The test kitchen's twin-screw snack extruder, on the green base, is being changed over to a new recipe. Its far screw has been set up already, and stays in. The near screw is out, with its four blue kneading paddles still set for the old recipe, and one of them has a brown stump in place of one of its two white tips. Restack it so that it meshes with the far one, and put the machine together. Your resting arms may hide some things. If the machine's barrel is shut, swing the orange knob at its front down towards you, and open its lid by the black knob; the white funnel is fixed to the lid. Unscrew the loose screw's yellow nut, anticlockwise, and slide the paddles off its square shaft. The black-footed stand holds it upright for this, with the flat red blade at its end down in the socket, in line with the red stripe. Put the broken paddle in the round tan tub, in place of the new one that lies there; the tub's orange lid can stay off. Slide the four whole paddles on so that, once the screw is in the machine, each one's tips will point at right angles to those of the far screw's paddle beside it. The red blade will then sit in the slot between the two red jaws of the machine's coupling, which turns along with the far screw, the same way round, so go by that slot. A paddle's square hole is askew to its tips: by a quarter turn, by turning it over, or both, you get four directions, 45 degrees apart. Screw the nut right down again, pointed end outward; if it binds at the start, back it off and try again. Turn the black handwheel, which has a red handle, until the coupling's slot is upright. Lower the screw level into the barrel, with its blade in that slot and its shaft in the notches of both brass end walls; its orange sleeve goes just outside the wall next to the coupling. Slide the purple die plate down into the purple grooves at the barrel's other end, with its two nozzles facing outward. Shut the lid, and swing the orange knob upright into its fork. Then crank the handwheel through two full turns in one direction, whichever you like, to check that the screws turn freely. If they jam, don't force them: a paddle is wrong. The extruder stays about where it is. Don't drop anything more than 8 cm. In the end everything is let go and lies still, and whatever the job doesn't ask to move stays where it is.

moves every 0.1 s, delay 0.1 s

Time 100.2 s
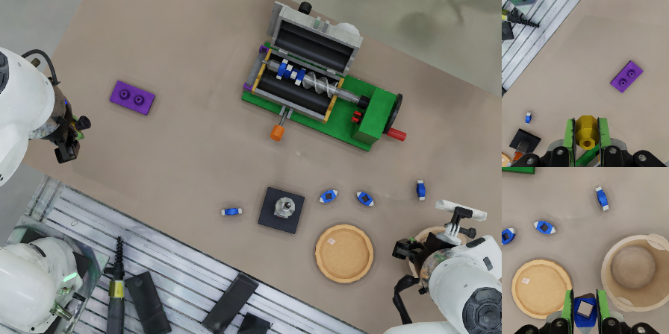C584 R582788245503597526596505473022e581705111 L429749293500600500469500595023e367708194

R525526495497506500490
R525526495497506500490
R522524496496505499490e492493516
R514515499498503499490e493495512
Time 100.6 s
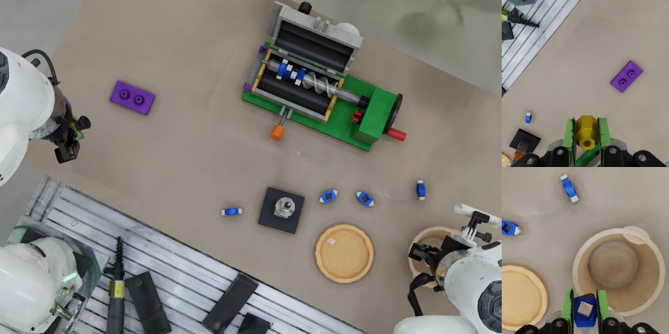C584 R592799242504598520594503465022e579703114 L429749293500600500469500595023e367708194

R511513499498502499490
R510512499499502500490
R512514498498502500490
R510511500499502499490
